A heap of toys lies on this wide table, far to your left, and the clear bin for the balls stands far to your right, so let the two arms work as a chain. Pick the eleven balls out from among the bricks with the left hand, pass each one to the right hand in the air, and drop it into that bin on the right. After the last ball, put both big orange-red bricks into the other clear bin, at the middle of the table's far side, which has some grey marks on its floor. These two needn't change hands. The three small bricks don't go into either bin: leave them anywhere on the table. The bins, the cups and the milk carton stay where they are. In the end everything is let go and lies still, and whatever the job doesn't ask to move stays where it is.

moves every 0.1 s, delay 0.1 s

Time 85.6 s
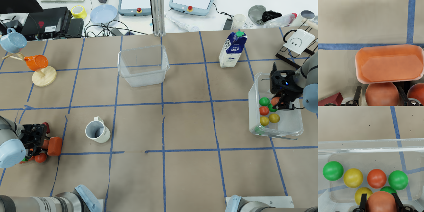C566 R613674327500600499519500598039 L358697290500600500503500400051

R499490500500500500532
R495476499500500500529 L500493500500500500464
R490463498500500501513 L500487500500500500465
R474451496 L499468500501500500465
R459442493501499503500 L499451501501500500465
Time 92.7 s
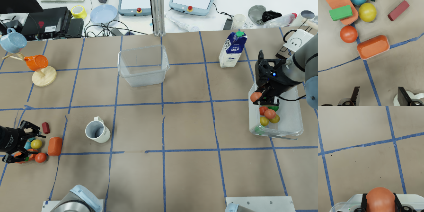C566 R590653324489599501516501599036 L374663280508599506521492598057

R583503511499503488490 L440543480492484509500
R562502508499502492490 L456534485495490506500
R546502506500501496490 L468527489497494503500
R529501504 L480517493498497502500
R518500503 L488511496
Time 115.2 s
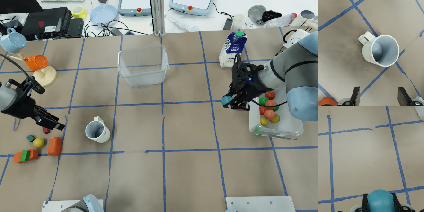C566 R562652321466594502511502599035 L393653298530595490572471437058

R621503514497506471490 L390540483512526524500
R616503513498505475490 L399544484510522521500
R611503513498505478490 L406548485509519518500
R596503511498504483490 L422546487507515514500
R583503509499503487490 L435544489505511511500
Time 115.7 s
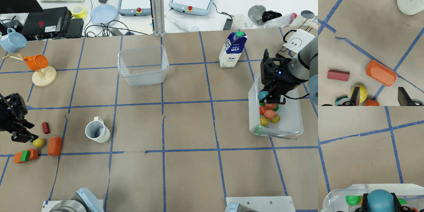C566 R596654325493600501517501599035 L362665294506600498558495419058

R563502507499502492490 L452536491503507507500
R547501505500501495490 L466528493501504504500
R530501503 L479519495
R518500501 L488512496
R510500500 L494507497
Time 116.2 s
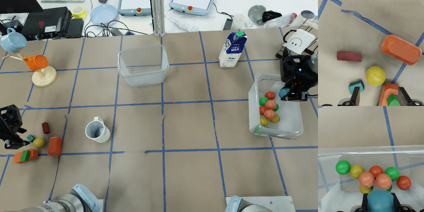C566 R612654327500600500519500598035 L350674292500600500553500415058

R505500500 L497504498
R502500500 L499502498
L499501498
hold
hold
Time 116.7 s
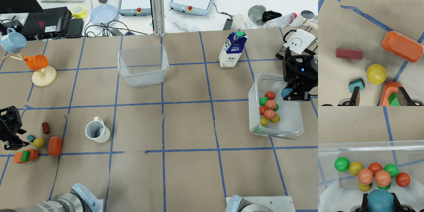C566 R613654327500600500519500598035 L349675291500600500553500415058

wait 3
R500503498 L502505501500501500500
R500505496 L503510502501503500500
R500513489 L505523503501507500500
R500521483 L506535504500511500500
R500530475 L506539504500510500500
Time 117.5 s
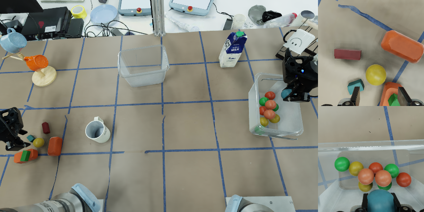C566 R613656326500600500519500598035 L350678291500600500550500413058

R499538469 L504539503500508500500
R499540467 L503536502500505500500
R499541466 L502532501500503500500
R499536470 L501530501
R499532473 L501529501
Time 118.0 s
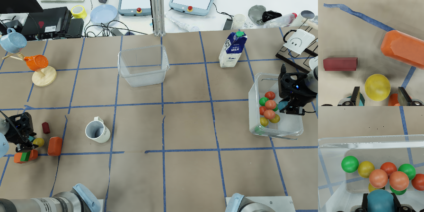C566 R614667317500600500519500598035 L351689292500600500544500410058

R499524479 L501526501
R499518484 L501523501
R499512490 L501516500
R499507494 L501511500
R499504497 L500506500
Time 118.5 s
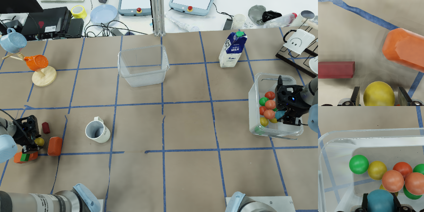C566 R614673312500600500519500598035 L351696292500600500544500410058

R499502498 L500503501
hold
hold
hold
R500499500500500500537 L500500501500500500460
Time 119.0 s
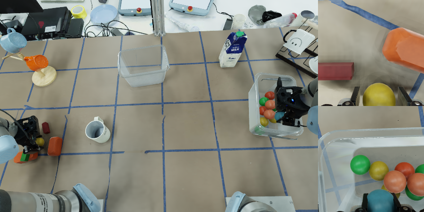C566 R613674312500600500519500598035 L351697292500600500544500410058

R500499500500500500537 L500500501500500500460
R500494500500500500537 L500499500500500500460
R500490500499500500537
R495475500499500500533 L500493500500500500460
R491462501500500500517 L500486500500500500466
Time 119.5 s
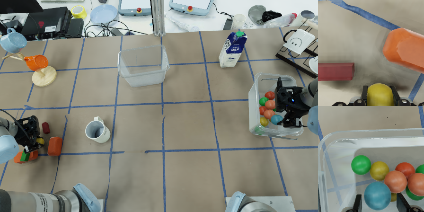C566 R613672311500600500519500598069 L351697292500600500544500410034

R475450501500500501500 L500466500500500500466
R460442500500499503500 L500448500500500500466
R440444500501498507500 L507426501499497497490
R424449500501497511500 L514409501497493494490
R412460500502497516500 L532403504494488490490
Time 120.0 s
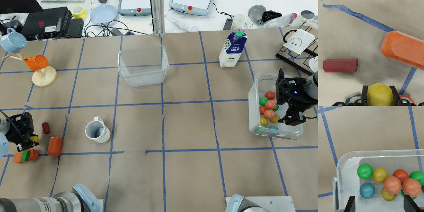C566 R602657311497600500518501598071 L351683292501600499545499411034

R404469499502496520500 L548402506492484487490
R400479499502495523500 L569413508490480484490
R397485499502495525500 L585424510488477481490
R396490499502494527500 L599441512487474479490
R395494499502494529500 L608455514486472478490
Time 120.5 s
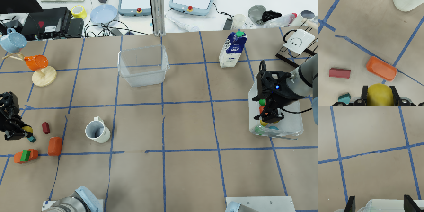C566 R573650311474597502513502599071 L369657295518598492560482422034

R394496498502494530500 L614469515485470476490
R394498498502494531500 L617479516484469475490
R394498498502494531500 L619487516483468475490
R395498498502494530500 L619492517483468474490
R395498498502494529500 L619495517483469474490
